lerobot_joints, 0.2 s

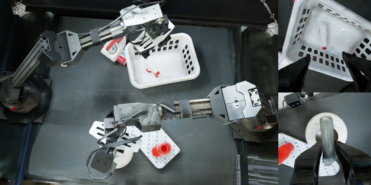R joints 11 36 -42 17 85 -60, -176 64 179, -32 10 -94, 30 95 0, 18. L joints 21 44 -57 1 104 -115, 180 -36 178, 2 1 -100, 70 -72 0, 61. Camera -211 -6 956, 28 1 -96, 8 -100 1
{"right_j1.pos": 11.2, "right_j2.pos": 35.6, "right_j3.pos": -41.8, "right_j4.pos": 17.5, "right_j5.pos": 85.2, "right_j6.pos": -60.1, "right_grip.pos": 29, "left_j1.pos": 20.7, "left_j2.pos": 43.7, "left_j3.pos": -57.3, "left_j4.pos": 1.0, "left_j5.pos": 104.2, "left_j6.pos": -114.7, "left_grip.pos": 99}

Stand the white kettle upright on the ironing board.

{"right_j1.pos": 7.4, "right_j2.pos": 28.5, "right_j3.pos": -31.1, "right_j4.pos": 18.2, "right_j5.pos": 83.3, "right_j6.pos": -64.0, "right_grip.pos": 0, "left_j1.pos": 20.7, "left_j2.pos": 43.7, "left_j3.pos": -57.3, "left_j4.pos": 1.0, "left_j5.pos": 104.2, "left_j6.pos": -114.7, "left_grip.pos": 100}
